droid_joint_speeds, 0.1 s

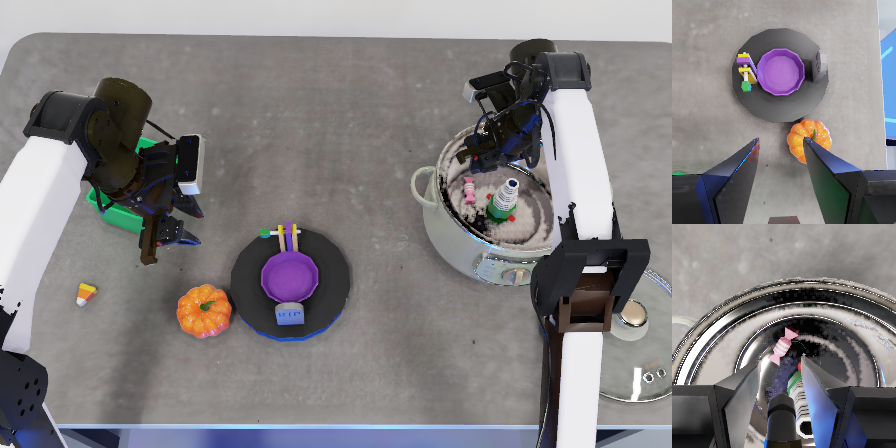R joints 1 138 143 -85 -13 -23, 496 -260 123, 13 20 -97, 43 -89 -13, 32. L joints -13 105 107 -84 24 76, 343 159 203, 1 -41 -91, -100 -1 -1, 37. Camera -39 -15 904, 48 -2 -88, -1 -100 1

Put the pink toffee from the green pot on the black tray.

[0.00, 0.00, 0.00, 0.00, 0.00, 0.00, 0.65, 0.06, -0.05, 0.00, -0.08, 0.01, 0.07, 0.57]
